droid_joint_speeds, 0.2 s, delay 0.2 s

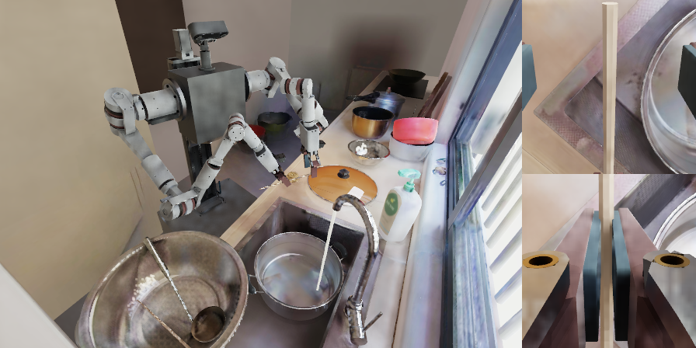R joints 148 -95 -112 -96 41 115 -9, 465 13 144, 28 49 -83, 87 -50 0, 4. L joints -150 -104 142 -87 -42 133 -132, 510 93 183, 7 13 -99, 87 -49 0, 60. Camera 979 -579 713, -61 55 -56, 67 74 0

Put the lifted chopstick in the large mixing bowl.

[0.02, 0.01, 0.04, -0.05, 0.03, 0.07, 0.02, 1.00, -0.13, 0.05, 0.03, 0.02, -0.18, -0.04, -0.07, 0.00]
